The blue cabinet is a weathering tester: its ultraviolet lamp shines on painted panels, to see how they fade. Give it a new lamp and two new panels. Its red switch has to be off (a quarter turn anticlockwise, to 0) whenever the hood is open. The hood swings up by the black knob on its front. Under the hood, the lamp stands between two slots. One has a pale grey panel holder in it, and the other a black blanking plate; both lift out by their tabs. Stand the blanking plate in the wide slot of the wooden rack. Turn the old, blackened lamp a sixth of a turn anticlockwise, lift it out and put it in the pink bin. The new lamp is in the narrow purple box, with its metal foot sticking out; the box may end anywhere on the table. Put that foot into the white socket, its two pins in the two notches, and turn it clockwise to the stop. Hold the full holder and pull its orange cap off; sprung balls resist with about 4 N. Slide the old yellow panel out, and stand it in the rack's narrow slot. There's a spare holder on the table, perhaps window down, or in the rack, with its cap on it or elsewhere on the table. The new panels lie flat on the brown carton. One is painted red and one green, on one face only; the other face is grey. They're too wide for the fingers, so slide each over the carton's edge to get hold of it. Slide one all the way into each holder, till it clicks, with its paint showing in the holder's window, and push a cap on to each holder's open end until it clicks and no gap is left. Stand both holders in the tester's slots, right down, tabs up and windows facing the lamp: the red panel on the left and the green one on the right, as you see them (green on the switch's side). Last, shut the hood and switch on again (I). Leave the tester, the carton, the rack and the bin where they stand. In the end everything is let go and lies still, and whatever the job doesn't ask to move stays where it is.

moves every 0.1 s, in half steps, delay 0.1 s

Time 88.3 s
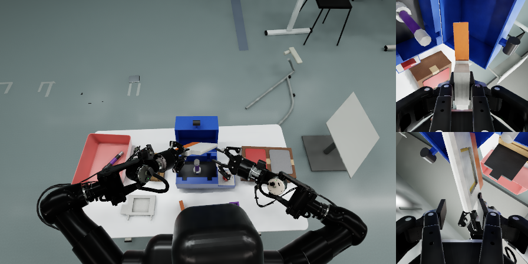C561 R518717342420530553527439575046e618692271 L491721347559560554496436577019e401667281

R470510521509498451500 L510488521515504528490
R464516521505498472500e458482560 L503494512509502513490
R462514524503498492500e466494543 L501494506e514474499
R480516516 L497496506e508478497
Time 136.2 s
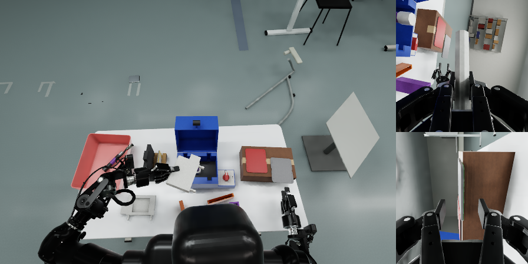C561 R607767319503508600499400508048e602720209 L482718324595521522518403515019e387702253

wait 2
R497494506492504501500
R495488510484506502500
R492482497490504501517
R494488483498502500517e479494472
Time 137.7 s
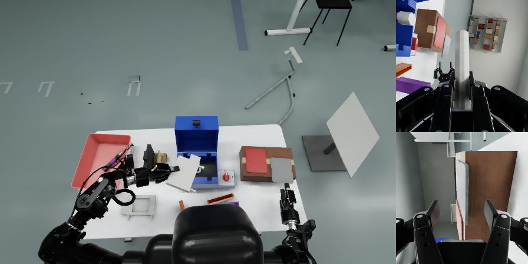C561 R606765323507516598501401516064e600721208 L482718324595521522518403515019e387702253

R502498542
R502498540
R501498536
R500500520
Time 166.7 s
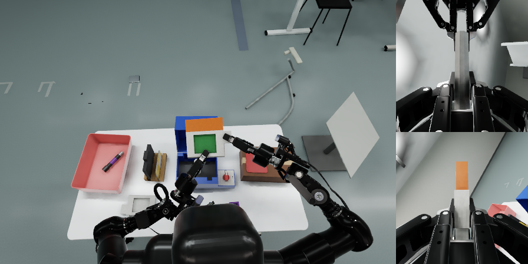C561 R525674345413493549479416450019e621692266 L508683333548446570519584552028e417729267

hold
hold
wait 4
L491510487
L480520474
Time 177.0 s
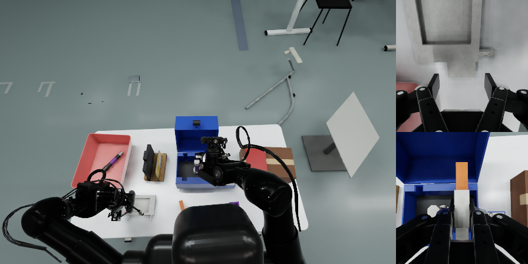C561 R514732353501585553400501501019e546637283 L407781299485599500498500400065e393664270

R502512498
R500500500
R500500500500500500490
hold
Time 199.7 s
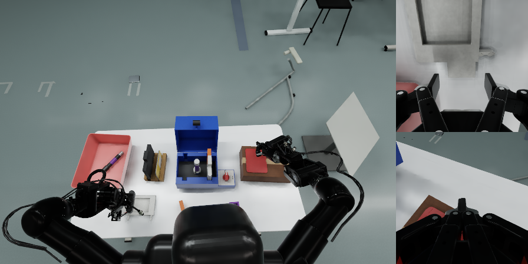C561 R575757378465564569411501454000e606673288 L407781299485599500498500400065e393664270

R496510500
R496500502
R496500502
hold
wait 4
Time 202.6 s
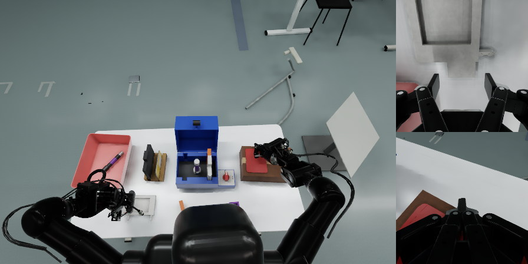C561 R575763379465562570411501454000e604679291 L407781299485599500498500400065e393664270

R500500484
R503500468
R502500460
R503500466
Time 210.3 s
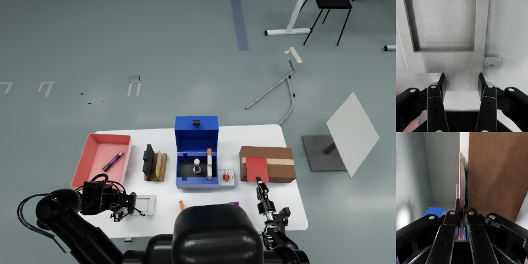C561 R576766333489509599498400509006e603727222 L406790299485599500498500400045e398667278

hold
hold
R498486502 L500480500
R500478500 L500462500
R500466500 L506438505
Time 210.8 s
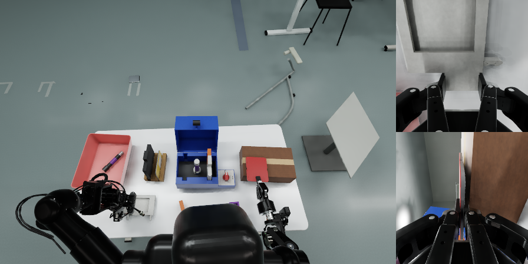C561 R575764334489509599498400509006e603727222 L406787299485599500498500400045e398664277

R502458500 L509422507504498498490e507432473
R500460500 L546424526511494487490e511436473
R502468498e502492484 L576432543518492480490
R502484498e495498485 L592442547518492476490
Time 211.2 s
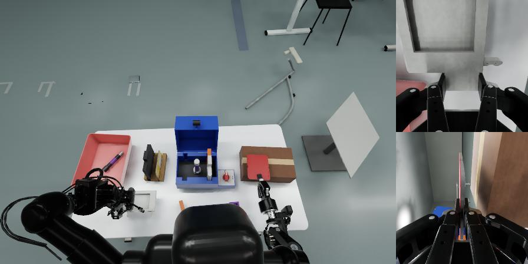C561 R575757334489509599498400509006e606724220 L412774301491600504501504400045e398654272

R502494500 L594446545518492476490
L594450549518492476490e505486492
L596452549516492475490e508490501
R488486495505496492495 L593452553516494479490
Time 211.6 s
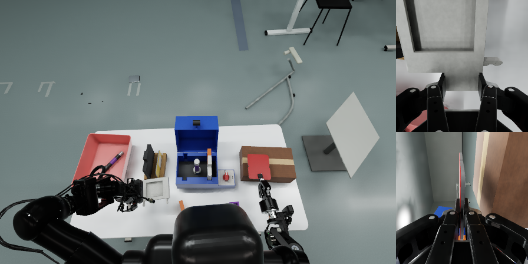C561 R576756334489509599498400509006e605723219 L432763311508598516511515402045e398651268

R477472492509492485495 L593452555518494480490
R450458479517486471495 L591454555518494480490
R431450469522480462495 L589454553516494477490
R415450460524478460495 L589454553516494477490
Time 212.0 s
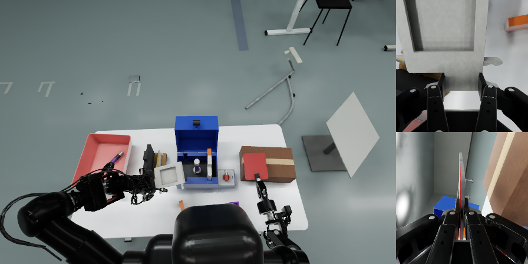C561 R569748331482501598481402498006e606722218 L451753323521593529520525405045e400650271

R412454455526478458495e497496488 L589452555518492480490
R410458451530476461495e490502483 L589452553518492480490
R416460450532476461495 L590452551518492480490e517514530
R421464446536476463495 L590452551518492480490e521518532
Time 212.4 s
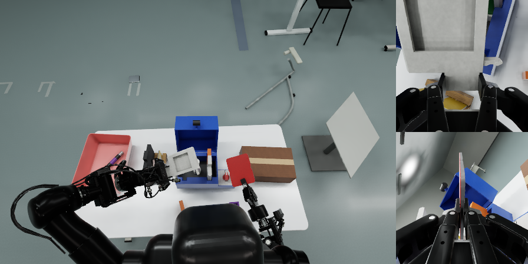C561 R550737322464489593454416472006e606721217 L469743334533584543530533411045e404651276

R427468445539476466495e485506485 L592452549518492478490
R439474468537480473495e477520492 L588452546518492480490
R453476491532484481495 L586452544518492480490
R466476517519490490495 L567462532514494483490
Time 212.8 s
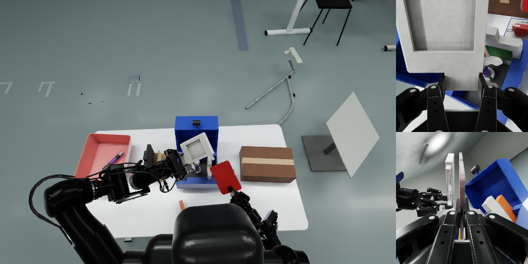C561 R535729313445475580444440443006e604723216 L487733345541572556542539419045e410654283

R477480532504498496495 L548476521509496489490
R488486521e482518502 L523488510505498494490
R495490506e484510495 L510496501
hold
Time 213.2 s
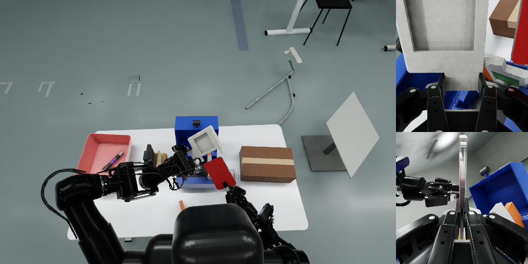C561 R530726317442474577443445439006e602727220 L495729349544566561547541422045e414655287

hold
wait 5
R502496504500502500495
R503492508498504500495
R503494508
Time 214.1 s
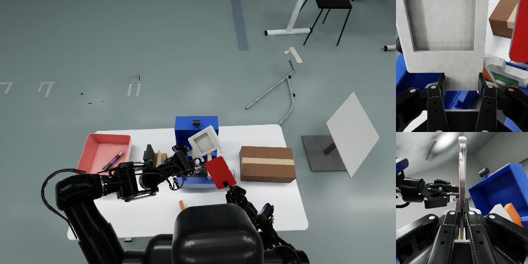C561 R531725318443474578443445440006e601727219 L495728349544566561547541422045e414655287

R499494508
R495496510e486510497
R495494508e484510495
R497494510
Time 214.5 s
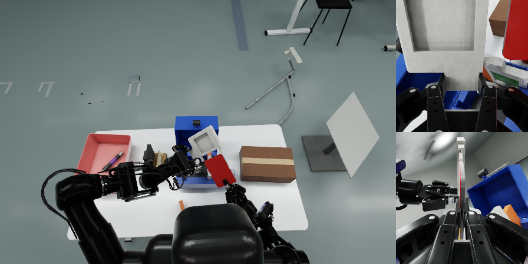C561 R530725320444474579442444440006e600728219 L495728349544566561547541422045e414655287

R493494509
R495494508
R495494508
R493494511
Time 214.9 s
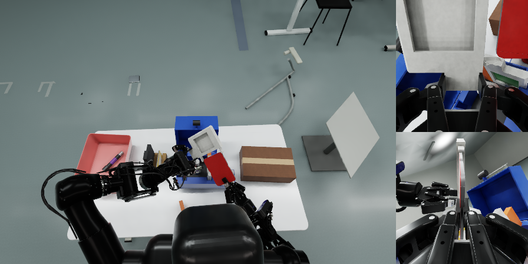C561 R529724321444474579442444441006e599729220 L495728349544566561547541422045e414655287

R493494507
R493494505
R493496507
R493496507
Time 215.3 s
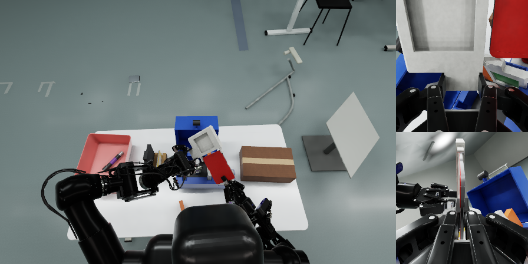C561 R529723323444474579442444441006e598730221 L495728349544566561547541422045e414655287

R493496507
R493496507
R493496507
R493494507
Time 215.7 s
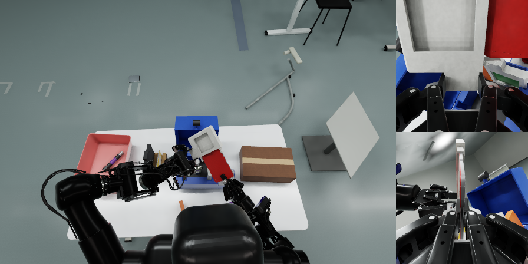C561 R528722324444474579442444441006e598731222 L495728349544566561547541422045e414655287

R491494507
R491494509
R491494509
R491494511
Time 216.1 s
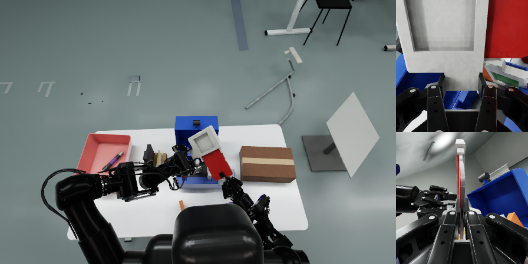C561 R527721326444474579442444441006e597732224 L495728349544566561547541422045e414655287

R489494511
R489494511
R491494511
R491494511
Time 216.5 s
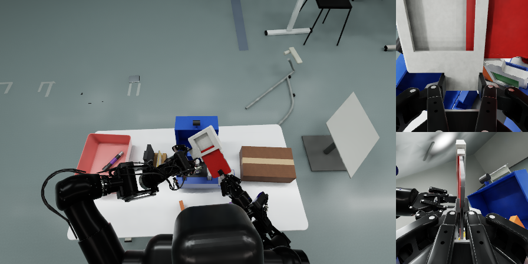C561 R525720328444474579442444441006e596734226 L495728349544566561547541422045e414655287

R491494511
R491494511
R491494511
R491494511
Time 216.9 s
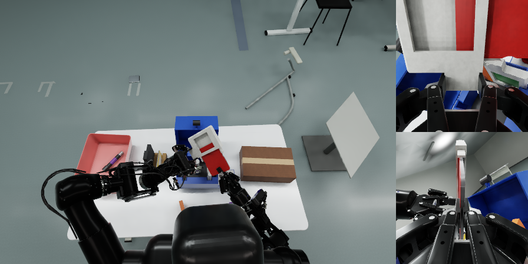C561 R524719331444474579442444441006e595735229 L495728349544565561547541422045e414655287

R491494511
R491494513
R493496507
R493496507
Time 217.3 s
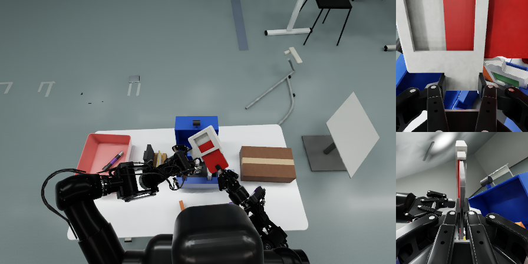C561 R522718333444474579442444441006e594736231 L495728349544566561547541422045e414655287

R491496509
R491494511
R491494511
R491494513
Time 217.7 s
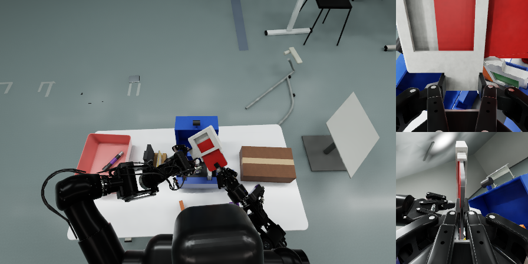C561 R521717335444474579442444441006e593737233 L495728349544566561547541422045e414655287

R491494513
R491494511
R491494511
R491494511
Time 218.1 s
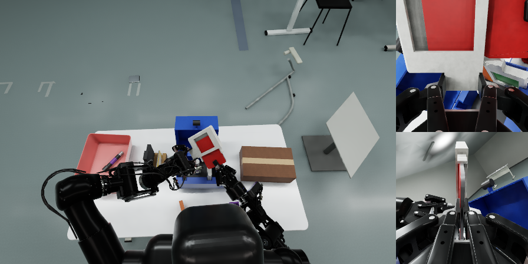C561 R520715337444474579442444440006e592738236 L495728349544566561547541422045e414655287

R491494511
R491494511
R491494513e504500522
R491494513e504498522
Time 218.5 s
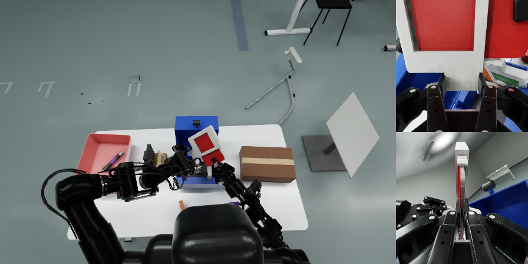C561 R518714339444474579442444441006e591739238 L495728349544566561547541422045e414655287

R491496509
R493496509
R493496509
R493496509
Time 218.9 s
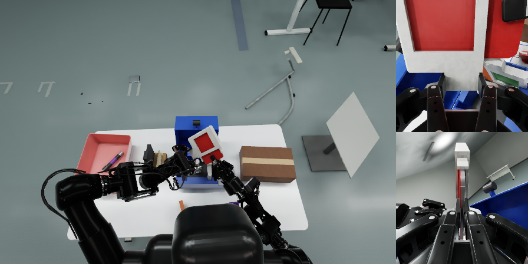C561 R517713341444474579442444440006e591739242 L495728349544566561547541422045e414655287

R495498506
R496498502
L502502496
L502502496
L502502496
L502502496
L502502496
L502502496
R498500502500500500520 L502502496
R498500502500500500520 L502500496
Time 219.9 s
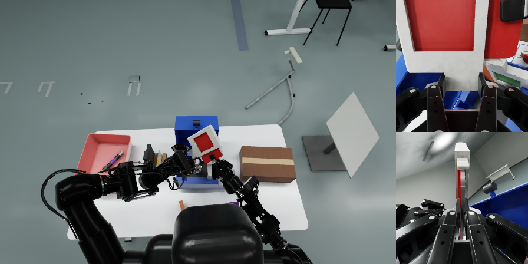C561 R517713342444474579442444441008e591739243 L495728350544565562548541422045e414655287

R498500500500500500515
L500498504
L500498504
L500498504
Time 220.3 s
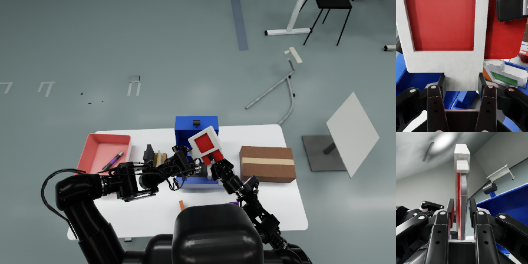C561 R516713342444474579442444441024e591739242 L495729349544566561547541422045e414655287

L500498504
L500498504
L500498504
R511504485
R523510470
R530516463 L498494502493498493490
R530516463 L496490502485498485490
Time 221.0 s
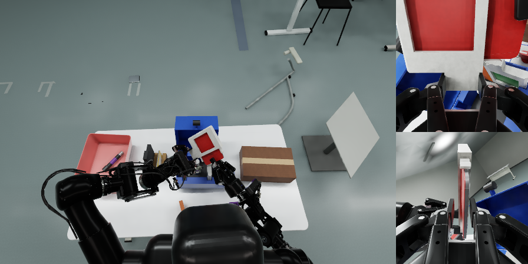C561 R519714338444474579442444440024e593738239 L495729349545566560547539421045e413656286

R518510478 L494478501475494469490
R509504495 L494474499464492460490
L496468496460492456490
L499466490460492454490
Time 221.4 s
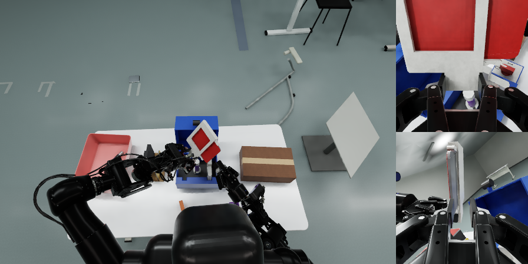C561 R522715335444474579442444441024e595736234 L495726347558566547555509417045e408657284

R505502492493496509500 L502464482458492454490
R507506485486492517500 L504464478458494454490
R508510481477486530506 L504464478458494454490
R506510478472482542506 L504466476458496454490
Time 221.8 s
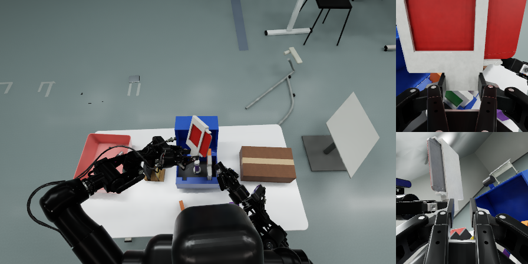C561 R523716333443474578452434443025e596735232 L498718342578555530554465424045e402662281

R502508484468482543507 L504466474458496454490
R497508488466482545500e506494497 L507466473456496452490
R493500489465480547505e504498500 L507466473458498452490e481546492
R487502489465478547500 L505468472458500454490e483552492
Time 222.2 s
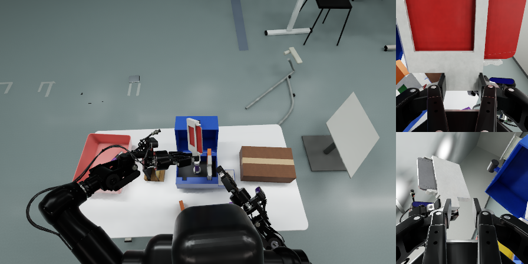C561 R523718330442473577486410458033e596734230 L500711336593533518537427442045e399668279

R489496491465480547507 L502468474456500452490
R491496491465480547506 L502468474456500452490
R489492489465480547507 L505468472456500452490
R491490489463480547505 L507468469459502450490e491564489
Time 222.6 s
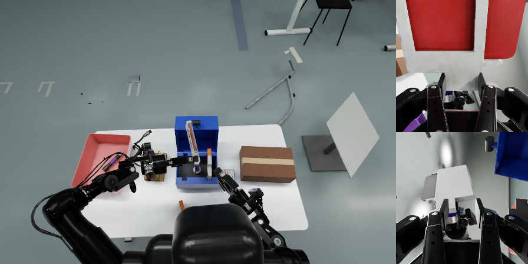C561 R520719328440472574524404483040e595735229 L501703330599503513507405469045e397677278

R489488487463480547500 L505468468459504450490e491576487
R489486485463482547500 L501470472457504448490
R485486487463482547500e500500500 L499470472459504448490
R483486490463480547500e502500504 L499470472459504450490
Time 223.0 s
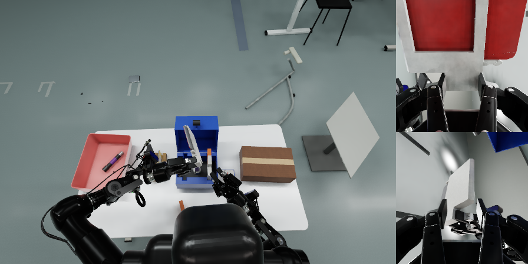C561 R517717326440471574557419515044e593736227 L502696324595472515472404498045e396690276

R474486502466480541500 L496472474461504448490
R468484515468484539500 L494476473463504450490e516596461
R466480525484492525500 L494482481470504461490
R467482529495496508500 L495486485479502472490
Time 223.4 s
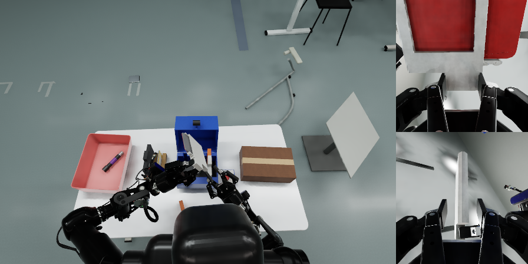C561 R511715327439471574574445539044e591738230 L502690320582447523442421522045e397706270

R482490518e495508534 L497488492489502485490e508530483
R495496506e506500517 L498492496497502494490e503518488
L498494500
L498496498
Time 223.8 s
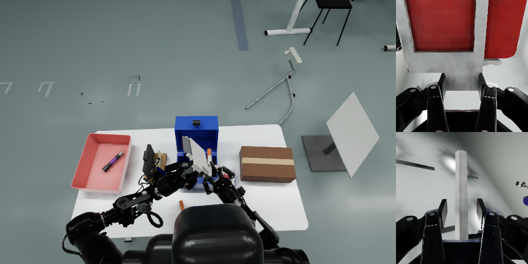C561 R508713330439470573574447541044e588739235 L501689318577442527436428528045e399712267

L498496500
L498494500
L498494500
L498494498
L498494498
L498494498
L498494498
L498494498
L498494500
L500496500
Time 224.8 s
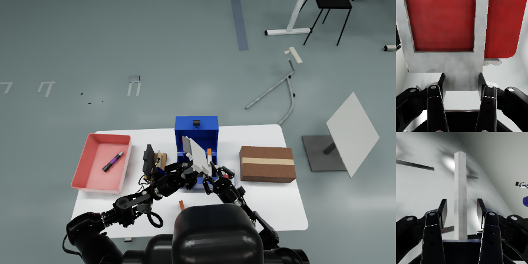C561 R508714330439471573574447541044e588739235 L501689318577441527436429528045e399712267

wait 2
R491494513
R482488524500502500500
R475482528
R473484528e489504549
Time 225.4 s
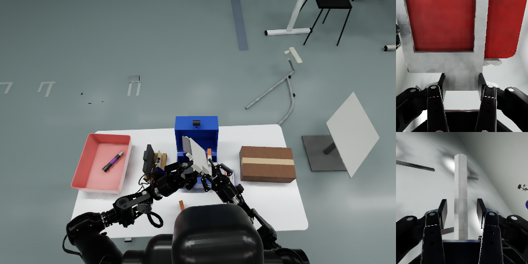C561 R506713333439471574575447540044e587740238 L501688318577441526436429528045e399712267

R484490517e501500536
R494496503
R500500500500502498460
R500500500500502498460
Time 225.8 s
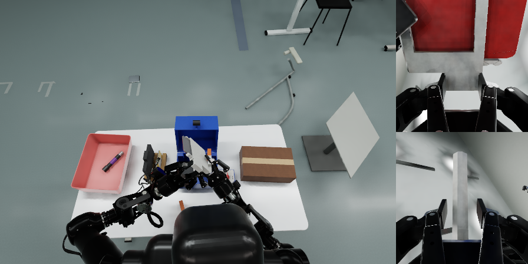C561 R503711336440471574575447540038e585741244 L501688318576441526436429528045e399712267

R500498500500500500470
R498498498500498500482
R498498498500498500482
R498498498500500500482
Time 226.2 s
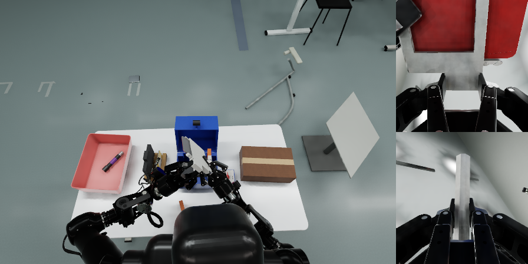C561 R504711336440471575575447540019e585741244 L501688318576441526436429528045e399712267

hold
hold
hold
hold
L500502500500500500520
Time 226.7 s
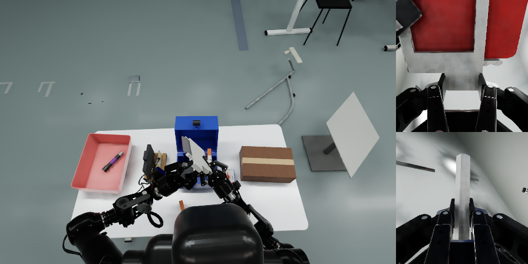C561 R504711336440472575575446540019e585741244 L501688318576441526436429528045e399712267

L500502500500500500520
L500502500500500500517
R502496500
R502496500
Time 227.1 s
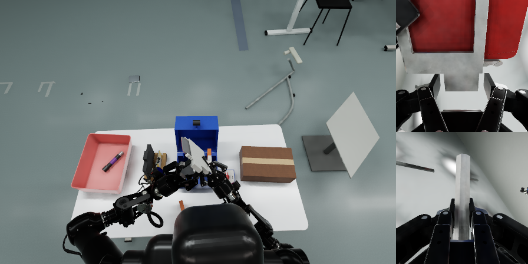C561 R503711336440472575574447540019e585741244 L501688318576441526435429528063e399712267

hold
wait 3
L486512495
L473522489
R511500495508496499490 L464540477497500510500
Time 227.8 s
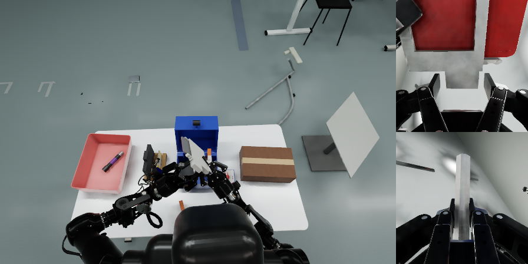C561 R503711336440472574574447540019e586741244 L500689317576440525435429528063e398712265

R519500490514494497490e541482510 L463548466496502518500e464492436
R534504481523492492490e560472508 L487558447492510537500e456470436
R537500467533486491490 L508566432489514553500
R543502468535486489490 L521568426493520554495
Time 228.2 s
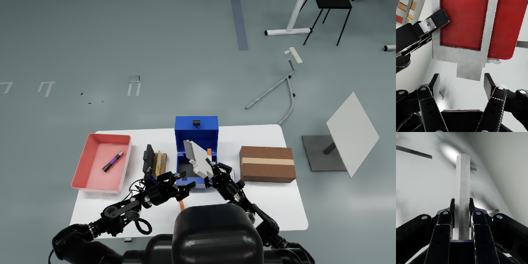C561 R508709332435462566571440536019e593737244 L496700308588458523452419534063e391708256

R545506470533486489490 L525574426495526552495
R536502477525490490490 L526580436497530550494
R527502489517494494490 L528584442499532548500
R515500495508496497490 L528590456499534548500
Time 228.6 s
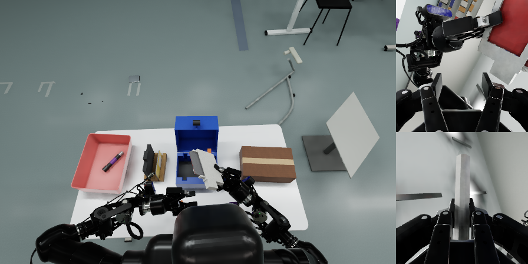C561 R515708326427453550565429528019e601732245 L502718293600495505493410543057e387697257

R506504503 L527590468498536546500
L521584490499534548494
L518580502503534549494
L504568516507530551493
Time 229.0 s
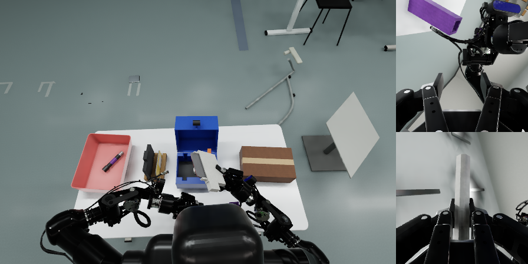C561 R516708326426453548564428527019e602732245 L505738287593530480536416542053e392695269

L492562523507528553495
L473558530511522555494
L463556531515516558500
L454556522515508558500e557406554
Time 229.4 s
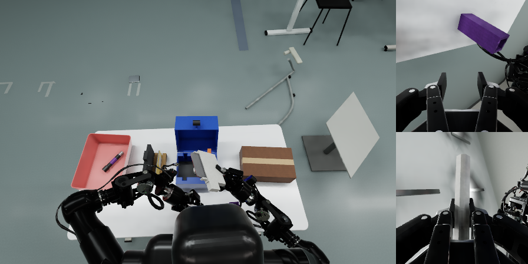C561 R516708326426453548563428527019e602731245 L501752291569565468572437529046e403688284

L446556517515502558500
L439558506512498559500
L442560497510496561500e599416537
L451560487508494559500e621434536
